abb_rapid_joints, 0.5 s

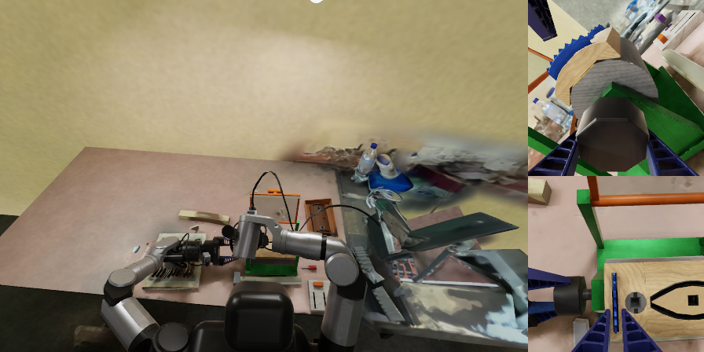R joints 36 -175 -89 -95 -110 80 -8, 392 5 208, 49 -2 -87, -1 -100 2, 12. L joints 111 149 95 -82 19 -64 85, 405 72 105, 0 -100 1, -65 -1 -76, 54. Camera -91 -22 1077, 70 -1 -71, 2 -100 3
T_ROB_R: MoveAbsJ [35.8,-175.5,-89.0,-95.1,-109.8,79.9,-7.6], vmax, fine, tool0;
T_ROB_R: g_MoveTo 11.9;
T_ROB_L: MoveAbsJ [110.7,149.1,94.8,-81.5,19.0,-64.2,84.7], vmax, fine, tool0;
T_ROB_L: g_MoveTo 54.4;

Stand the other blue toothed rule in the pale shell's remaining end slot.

T_ROB_R: MoveAbsJ [35.7,-175.4,-88.9,-95.4,-109.4,79.6,-7.4], vmax, fine, tool0;
T_ROB_L: g_MoveTo 29.7;
